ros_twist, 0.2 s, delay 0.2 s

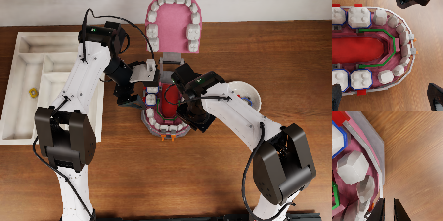R 303 -71 91, -2 0 -100, -66 -75 1, 10. L 375 76 163, -22 -54 -81, -98 16 15, 87. Camera 32 30 906, 36 -2 -93, -3 -100 1

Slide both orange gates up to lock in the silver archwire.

right_twist: {linear: {x: -0.003, y: -0.212, z: 0.044}, angular: {x: -0.21, y: -1.11, z: 0.98}}
right_gripper: {position: 0.009}
left_twist: {linear: {x: -0.125, y: -0.057, z: -0.030}, angular: {x: 0.76, y: 0.02, z: 1.01}}
left_gripper: {position: 0.082}
